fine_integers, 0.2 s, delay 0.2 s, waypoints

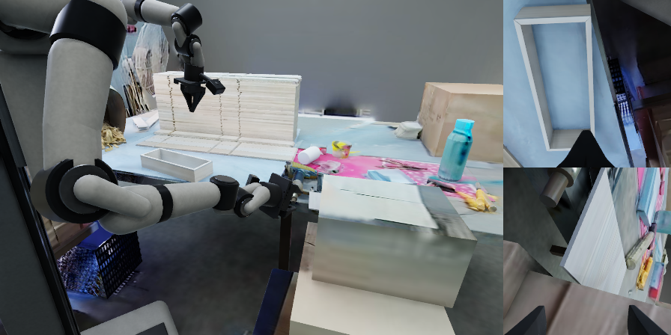R 492 -206 61, 90 8 -43, 43 5 90, 43. L 349 145 261, -8 16 -98, -91 -41 1, 0. Camera 31 -720 440, 49 78 -39, 85 -53 0
49169,-20601,6098,14623,16154,10150,4324,34854,14522,26121,-25536,16573,2314,0

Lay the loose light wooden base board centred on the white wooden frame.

51868,-20007,2388,14504,14247,11075,2966,34787,14553,26083,-25491,16638,2247,0
